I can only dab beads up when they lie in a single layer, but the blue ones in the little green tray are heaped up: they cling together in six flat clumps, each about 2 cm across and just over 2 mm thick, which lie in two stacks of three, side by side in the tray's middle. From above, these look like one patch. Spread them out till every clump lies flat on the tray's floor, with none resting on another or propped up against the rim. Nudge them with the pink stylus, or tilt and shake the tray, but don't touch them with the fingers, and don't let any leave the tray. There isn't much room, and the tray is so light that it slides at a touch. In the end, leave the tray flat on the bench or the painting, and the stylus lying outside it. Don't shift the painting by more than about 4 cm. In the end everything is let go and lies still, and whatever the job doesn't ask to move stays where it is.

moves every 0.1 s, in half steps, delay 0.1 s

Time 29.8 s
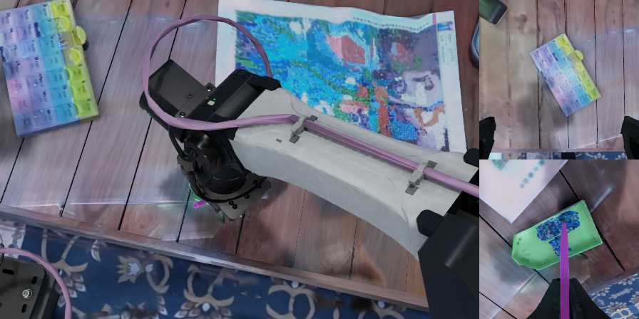C570 R507667296502600499564498423006 L430603338512589545598497481089

R498498500500526502496
R498498500500512502496
R500498500500506500496
hold
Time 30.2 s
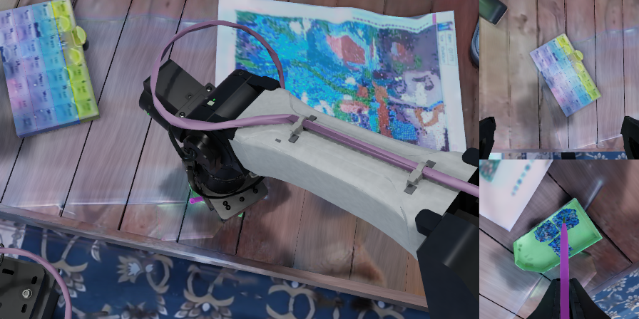C570 R507667296502600499554498416006 L430603338512589545598497481089

hold
hold
hold
hold
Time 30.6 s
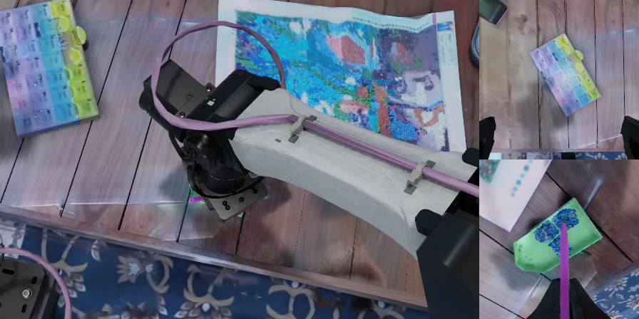C570 R507667296502600499553498415006 L430603338512589545598497481089

hold
hold
hold
hold
hold
R499498496
R497498494
R497498494
R497498496
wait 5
R500498498500460500496
R500498498500422500496
